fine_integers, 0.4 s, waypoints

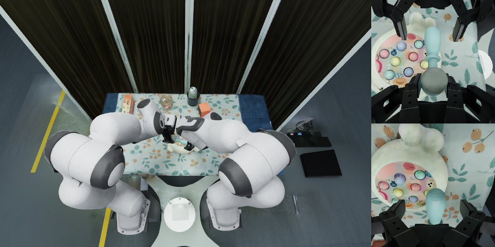R 321 -59 123, 6 40 -91, -99 17 1, 85. L 332 24 142, -14 -36 -92, -98 17 8, 34. Camera -140 -29 1191, 48 -2 -88, -4 -100 1
32059,-5894,12259,-18000,21431,3906,8496,33209,2356,14238,18152,-21123,2630,3399

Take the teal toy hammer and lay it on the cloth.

32049,-5877,12259,-18029,21411,3890,8498,33393,2608,14043,18389,-21085,2848,8
